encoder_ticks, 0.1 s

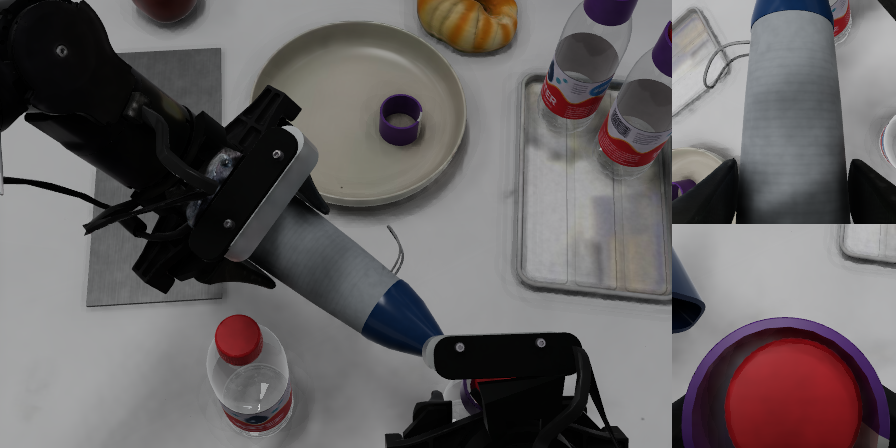R joints 72 77 -33 -51 43 96, 191 -112 118, 58 10 -81, 18 -98 1, 56. L joints -32 93 -68 -34 54 112, 271 40 177, 3 -55 -84, -82 46 -33, 54. Camera 30 -34 688, 45 7 -89, 16 -99 0
2862,2926,1670,1465,2539,3136,56,1689,3103,1275,1661,2665,3321,54

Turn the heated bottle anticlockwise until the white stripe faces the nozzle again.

2782,2859,1714,1517,2407,2877,35,1689,3103,1275,1661,2665,3321,30
